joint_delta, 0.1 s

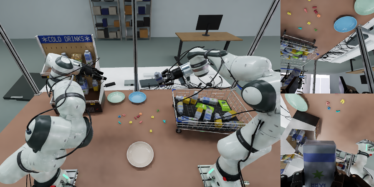R joints 7 -8 10 -123 72 115 51, 492 -165 448, 1 89 -45, -93 -15 -33, 49. L joints 65 -57 -53 -131 -100 87 -90, 502 236 494, 36 -74 -56, 91 42 1, 80. Camera -361 8 996, 79 -3 -61, -4 -100 0

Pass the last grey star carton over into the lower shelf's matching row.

R529515516491657498532460 L513567447606490457490501
